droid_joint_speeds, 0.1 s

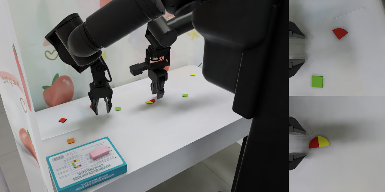R joints -60 -13 97 -82 -40 73 19, 377 -35 35, 1 -1 -100, 99 -14 1, 36. L joints -50 35 -70 -69 94 69 33, 412 230 30, 0 0 -100, -35 -94 0, 39. Camera -466 644 674, 69 -50 -52, -59 -81 0

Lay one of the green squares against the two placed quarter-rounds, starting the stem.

[0.50, -0.21, -0.89, -0.16, -0.33, 0.54, -0.82, 0.66, 0.01, -0.07, 0.03, 0.01, 0.08, 0.01, 0.13, 0.64]
